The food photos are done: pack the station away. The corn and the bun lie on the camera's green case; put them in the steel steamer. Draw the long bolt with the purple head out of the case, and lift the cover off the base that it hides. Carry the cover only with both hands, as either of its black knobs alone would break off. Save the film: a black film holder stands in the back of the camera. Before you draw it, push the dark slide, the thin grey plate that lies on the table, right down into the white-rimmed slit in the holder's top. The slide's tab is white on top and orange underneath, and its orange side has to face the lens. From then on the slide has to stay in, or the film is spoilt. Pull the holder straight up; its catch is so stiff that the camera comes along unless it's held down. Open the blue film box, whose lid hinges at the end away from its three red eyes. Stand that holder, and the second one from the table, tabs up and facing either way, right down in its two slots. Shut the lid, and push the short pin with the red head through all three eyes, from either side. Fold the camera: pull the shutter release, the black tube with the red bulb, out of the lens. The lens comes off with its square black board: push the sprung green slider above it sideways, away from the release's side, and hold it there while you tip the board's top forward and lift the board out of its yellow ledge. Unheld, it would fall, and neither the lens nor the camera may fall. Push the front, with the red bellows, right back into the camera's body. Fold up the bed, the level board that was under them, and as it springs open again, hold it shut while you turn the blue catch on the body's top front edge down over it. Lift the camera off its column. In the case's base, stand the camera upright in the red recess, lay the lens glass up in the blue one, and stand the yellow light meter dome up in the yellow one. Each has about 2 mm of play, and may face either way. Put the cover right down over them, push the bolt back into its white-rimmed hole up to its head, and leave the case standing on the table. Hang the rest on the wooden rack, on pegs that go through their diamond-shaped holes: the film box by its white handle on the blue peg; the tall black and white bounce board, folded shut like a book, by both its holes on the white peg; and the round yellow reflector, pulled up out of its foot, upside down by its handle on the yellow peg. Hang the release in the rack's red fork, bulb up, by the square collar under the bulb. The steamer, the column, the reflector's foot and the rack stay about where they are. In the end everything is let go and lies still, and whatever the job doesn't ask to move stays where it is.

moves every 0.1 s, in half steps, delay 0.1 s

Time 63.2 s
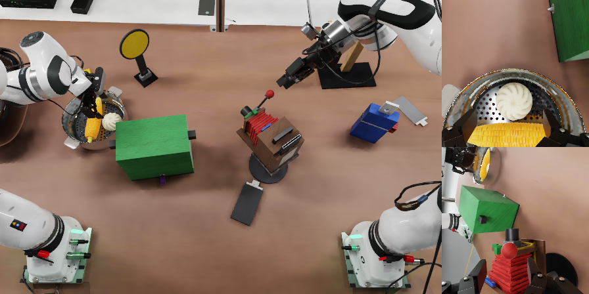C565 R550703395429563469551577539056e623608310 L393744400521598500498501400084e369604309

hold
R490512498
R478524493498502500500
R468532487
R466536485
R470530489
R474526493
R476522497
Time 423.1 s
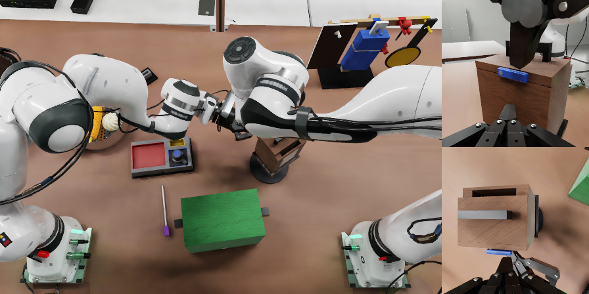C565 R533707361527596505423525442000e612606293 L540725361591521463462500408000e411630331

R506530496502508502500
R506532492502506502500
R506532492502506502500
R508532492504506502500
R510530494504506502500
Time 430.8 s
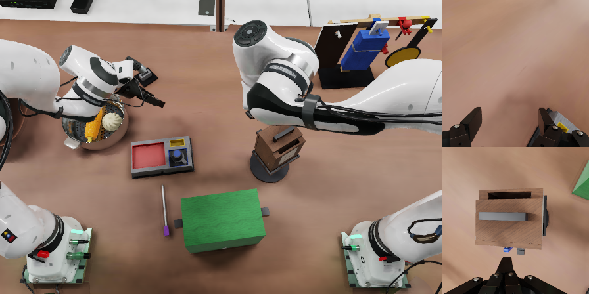C565 R537701365526596504420524444000e613605292 L443741406556582513566466433074e382608316

R504500498 L417506538499474518500
R504502498 L421506536499476518500
R504502498 L421508536499474518500
R504502498 L419506538499474518500
R504502498 L425506538501476518500
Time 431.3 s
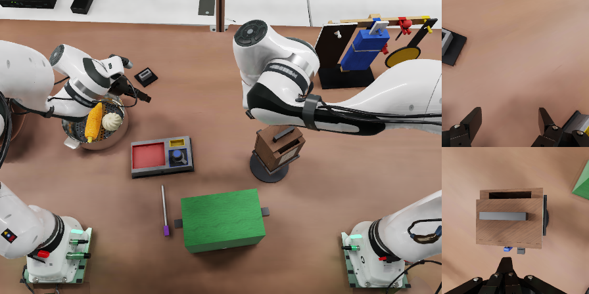C565 R537701365526596504420524445000e613605292 L428744413544587521581471450074e381608316

R504502498 L421508542503474518500
R504502498 L419510544503472518500
L425512542502474516500
L423516544502474516500
L419520548503474518500
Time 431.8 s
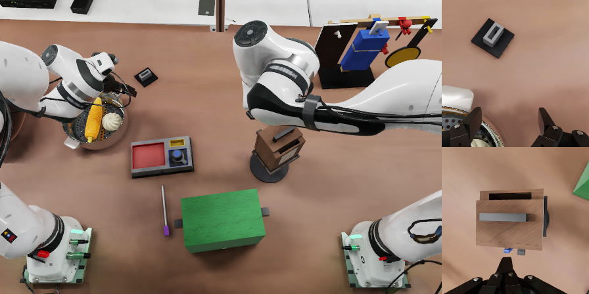C565 R538701365527596504420524444000e614605291 L412745418531590529592478469074e380608317

L423522548503474518500
L421526552505474518500
L422526556507472520500
L427526554507474520500
L426526556507474518500e523526547
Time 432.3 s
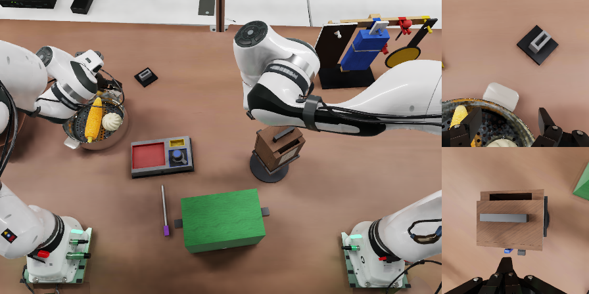C565 R538701365527596504420524445000e614605291 L396747424518591536598485490074e381609320

L426526560509472518500e525530549
L428524560508474516500
L426524564508474516500
L426524568510474516500
L430524570510476516500
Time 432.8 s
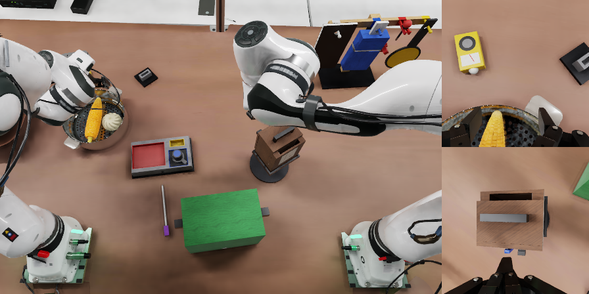C565 R538701365527596504420524445000e614605291 L380750429503591542599491512074e383612325

L426530574510474516500
L428532576510474516500
L434532576510476514500
L448530569508482512500
L466534565506490510500
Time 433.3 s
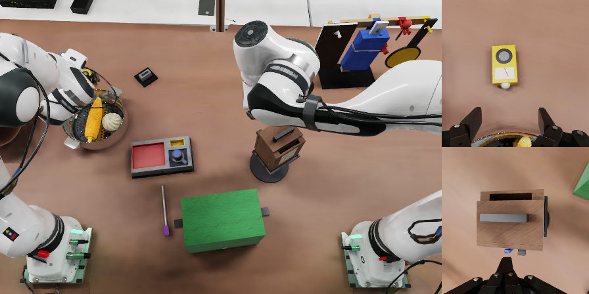C565 R538701365527596504420524445000e614605291 L366754435489588546595496530074e386617332

L478534561506494508500
L486532558506498508500
L492532554504498506500
L495530550504500506500
L497526548504500504500
